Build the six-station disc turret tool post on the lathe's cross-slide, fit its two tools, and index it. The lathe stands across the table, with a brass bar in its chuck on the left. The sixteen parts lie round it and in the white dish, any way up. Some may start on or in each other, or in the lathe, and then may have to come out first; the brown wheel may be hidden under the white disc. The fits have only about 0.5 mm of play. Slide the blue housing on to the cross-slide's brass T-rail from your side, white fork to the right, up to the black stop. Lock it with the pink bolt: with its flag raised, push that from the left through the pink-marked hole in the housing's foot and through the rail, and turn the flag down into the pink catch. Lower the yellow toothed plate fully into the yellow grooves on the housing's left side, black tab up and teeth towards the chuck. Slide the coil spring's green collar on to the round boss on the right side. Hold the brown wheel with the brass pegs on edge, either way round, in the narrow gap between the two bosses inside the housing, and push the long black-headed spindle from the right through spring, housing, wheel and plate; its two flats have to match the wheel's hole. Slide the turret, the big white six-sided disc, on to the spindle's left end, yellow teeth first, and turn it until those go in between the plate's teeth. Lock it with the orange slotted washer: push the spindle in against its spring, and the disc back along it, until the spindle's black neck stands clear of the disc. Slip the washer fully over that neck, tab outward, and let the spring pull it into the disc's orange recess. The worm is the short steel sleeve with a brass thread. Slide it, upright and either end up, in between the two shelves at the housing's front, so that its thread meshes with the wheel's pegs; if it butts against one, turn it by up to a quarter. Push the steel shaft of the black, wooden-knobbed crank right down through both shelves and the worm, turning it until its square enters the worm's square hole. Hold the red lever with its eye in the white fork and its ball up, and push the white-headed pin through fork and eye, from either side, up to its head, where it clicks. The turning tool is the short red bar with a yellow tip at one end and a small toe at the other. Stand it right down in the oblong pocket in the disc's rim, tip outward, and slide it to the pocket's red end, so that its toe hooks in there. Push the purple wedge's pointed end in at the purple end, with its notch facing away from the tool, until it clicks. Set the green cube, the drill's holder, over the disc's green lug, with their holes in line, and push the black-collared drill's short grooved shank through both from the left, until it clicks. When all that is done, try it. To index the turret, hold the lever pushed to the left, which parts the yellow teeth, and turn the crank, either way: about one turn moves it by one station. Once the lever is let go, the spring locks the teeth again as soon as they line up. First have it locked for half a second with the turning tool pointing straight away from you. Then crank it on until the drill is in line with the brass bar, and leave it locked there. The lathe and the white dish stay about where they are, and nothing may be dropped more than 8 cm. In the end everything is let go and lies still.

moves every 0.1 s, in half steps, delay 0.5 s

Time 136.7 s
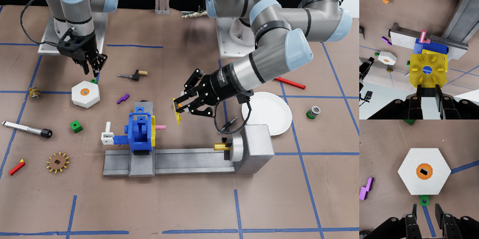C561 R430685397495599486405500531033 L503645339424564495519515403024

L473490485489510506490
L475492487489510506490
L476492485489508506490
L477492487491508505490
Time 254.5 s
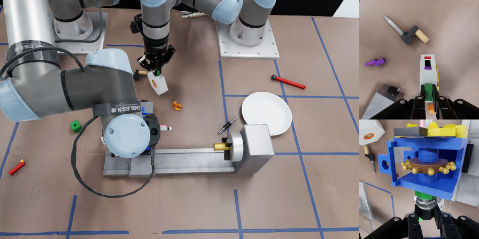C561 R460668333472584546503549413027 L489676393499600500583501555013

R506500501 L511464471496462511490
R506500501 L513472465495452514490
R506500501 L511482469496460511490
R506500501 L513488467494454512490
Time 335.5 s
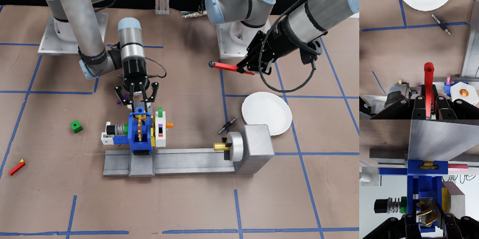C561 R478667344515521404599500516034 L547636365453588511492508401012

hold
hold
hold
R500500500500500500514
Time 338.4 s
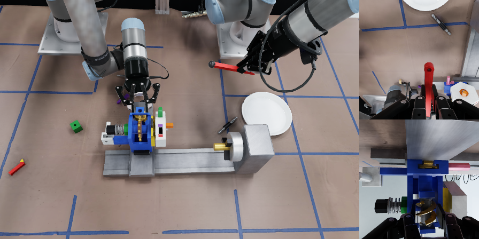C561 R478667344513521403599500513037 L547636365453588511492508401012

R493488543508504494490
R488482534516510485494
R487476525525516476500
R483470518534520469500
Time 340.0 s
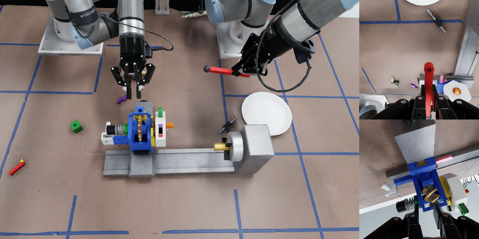C561 R473660355506549413595471490027 L543637363452588501501502400012

R490480503521514479500 L455508484487482503490
R490480503523514477500 L455508484487482503490
R491480505524514479500 L453508485487482503490
R491480505524514479500 L453510485486482501490
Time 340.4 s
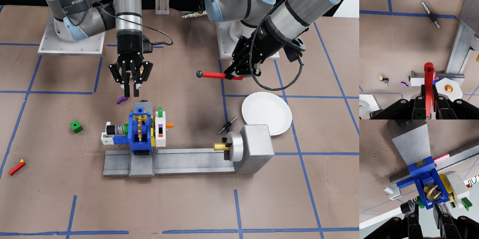C561 R472658356505557418592465481027 L538639360451587491510496401012

R492480503523512480500 L455510487487484503490
R491480502523512480500 L455510487488484501490
R491480502521514479500 L455510487488486501490
R490478503523514477500 L453510488488486501490
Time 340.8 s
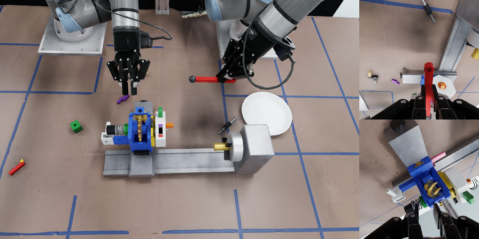C561 R470656356506564423587459472027 L532640358451586483518490402012

R490480503521514479500 L454512490490486500490
R491480505521514479500 L454512490490486500490
R491480505523514480500 L454512490491488502490
R492478503524514479500 L453512491491488502490
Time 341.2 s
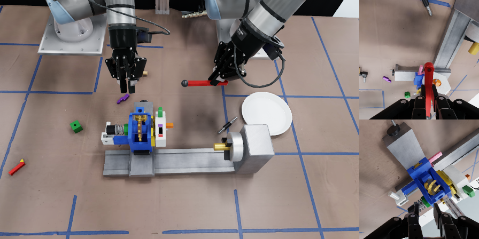C561 R469654356508571430581455464027 L527641356452584474525485404012

R492480503523514480500 L454512490491488502490
R491478502523514480500 L454512493493490500490
R490478503521514479500 L452512494494492502490
R490478503523514477500 L452512494494492502490
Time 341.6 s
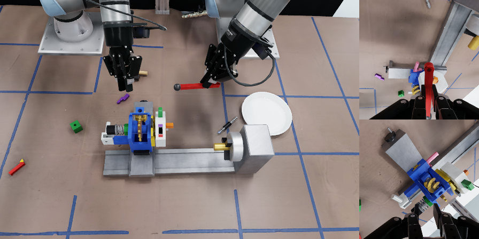C561 R468652357510576436575452455027 L522642355454583468530481407012

R491480505521512479500 L454512495496492501490
R492480503521512479500 L454512495496494501490
R492478503524514479500 L452512497
R492478503524514479500 L452512497
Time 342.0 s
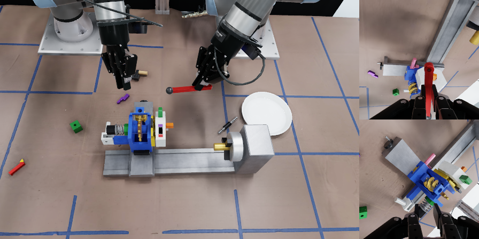C561 R467649357513581443568451446027 L516643353455581463535478409012

R491478502523514480500 L453512498
R491478502523514480500 L453508498
R491478502521514479500 L452508499
R492478503523514477500 L452508499
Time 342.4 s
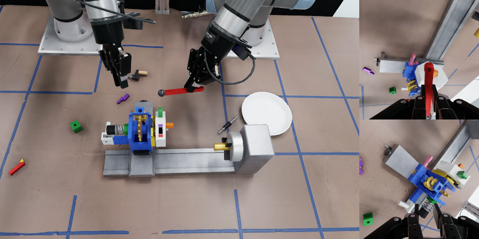C561 R466647357518585450560450438027 L511645352456580460537476410012

R492478503521514479500 L452508499502502499490
R492478503521514479500 L453506501504504499490
R491478505523514480500 L451504502504508499490
R491478505524514479500 L450504503507510500490
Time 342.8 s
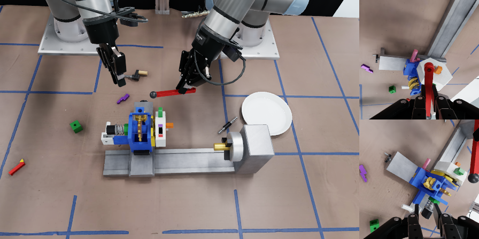C561 R465645357522588457552452429027 L505646352456580460538476411012

R492478503523512480500 L452504504507510500490
R491478502521512479500 L452500507510512500490
R491478502521514479500 L452498509512516499490
R491478502523514477500 L450496511514518499490
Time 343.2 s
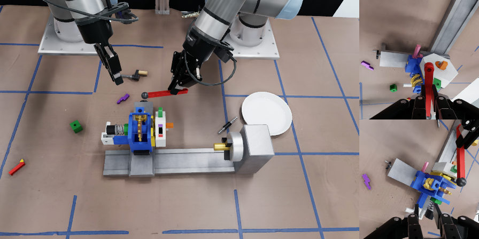C561 R464643358528589464543455422027 L500647352456581461537476410012

R491478502521514479500 L453494511514520499490
R492476503524514479500 L453490514516524498490
R491476505526516478500 L454488515519528498490
R490474503526516475500 L455484517523530497490
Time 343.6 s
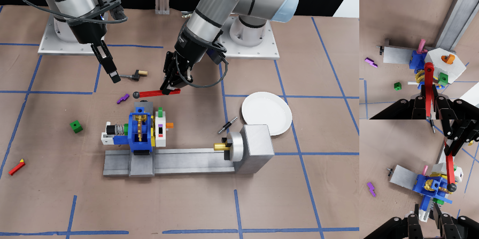C561 R463640358534590471535459416027 L494647353455582465533479408012

R492478503523514480500 L464486515519524498490
R491478502523514477500 L465484517520528497490
R491476502525514476500 L465482517522530499490
R491476502526516475500 L465480517523532497490
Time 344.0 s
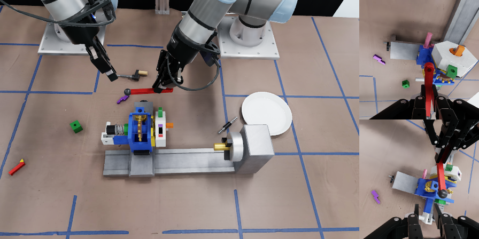C561 R462638358540589477527465410027 L489647354453584475524485404012

R491476502526516475500 L463478518522530499490
R491476502526514478500 L464476515522528499490
R491478502523514480500 L465476514519524498490
R493480500521512481500 L467478513516522498490
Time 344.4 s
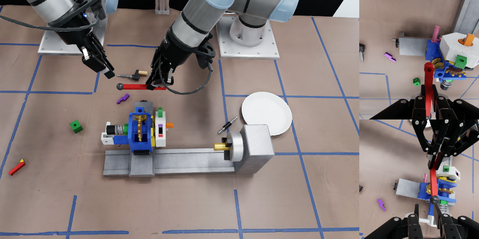C561 R461635359547587484518472406027 L484645356452587488513493401012

R494484502518510484500 L471480512514518499490
R496486501516510485500 L475482510510512500490
R496486501515508486500 L478482507506508501490
R496488501513508487500 L478484504
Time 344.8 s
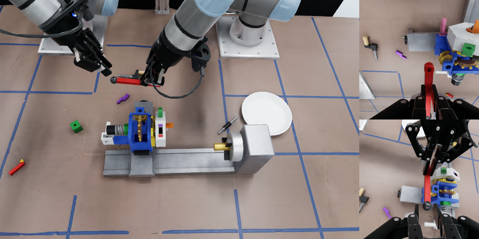C561 R459633359555583490510481402027 L480642357452588502501502400012

R496488501511508489500 L480484503
R496490501510506490500 L481486502
R496490501508506491500 L484486502
R497490500510506493500 L484488502
